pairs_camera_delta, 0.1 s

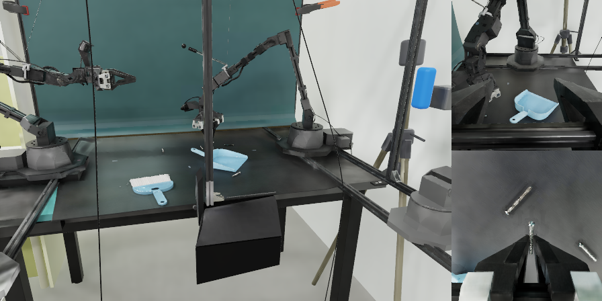R -67 -47 1346, 0 95 31, 57 -25 78, 3. L -307 -235 1067, 97 -7 23, 24 28 -93, 65. Camera 425, 0 -95 -32

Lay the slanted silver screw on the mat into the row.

R: position x=-39 y=+3 z=-8 rotation rx=+0.0 ry=+6.3 rz=+1.8 grip=-2 | L: position x=+0 y=+0 z=+0 rotation rx=+0.0 ry=+0.1 rz=+0.0
